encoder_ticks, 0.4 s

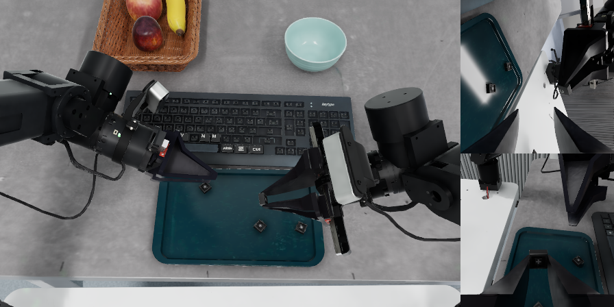R joints 30 69 29 -4 -55 -44, 168 -51 135, -6 91 -41, 100 9 4, 15. L joints -24 92 49 -27 67 -6, 205 38 131, -25 -90 -37, -33 -28 90, 27. Camera -33 5 623, 48 0 -87, -1 -100 0
2385,2836,2373,1999,1422,1550,15,1770,3090,2600,1745,2812,1978,27

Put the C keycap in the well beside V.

2395,2875,2284,2361,1382,1774,8,1739,2976,2361,2318,2841,1463,28
